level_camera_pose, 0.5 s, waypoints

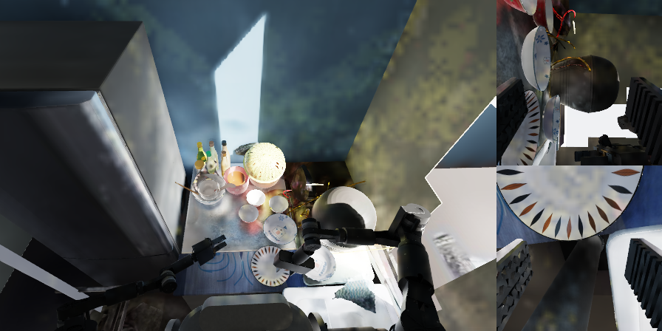R 174 1101 375, -22 97 2, 96 22 -16, 55. L -103 1120 515, 85 -1 53, -2 -100 2, 59. Camera 1262, 1 75 67, 100 -1 0
R544775344478597502596522484055 L474780379585499553498400502059

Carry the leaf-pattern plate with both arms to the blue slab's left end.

R547789342473596506573524437054 L489790366582555518554416507052
